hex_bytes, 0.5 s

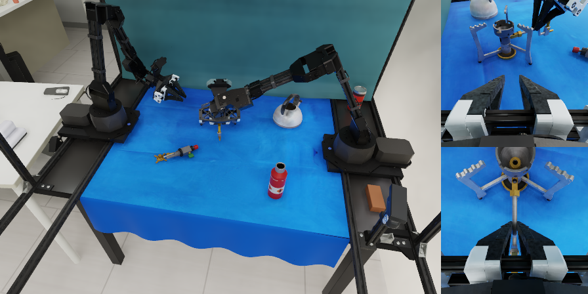R -12 726 885, -4 82 56, 100 1 5, 7. L -167 705 1024, 87 31 -38, -40 2 -92, 21. Camera 792, -1 70 71, 100 1 0

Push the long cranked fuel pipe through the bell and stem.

80F7FD807800800800FFF800800800800800800987
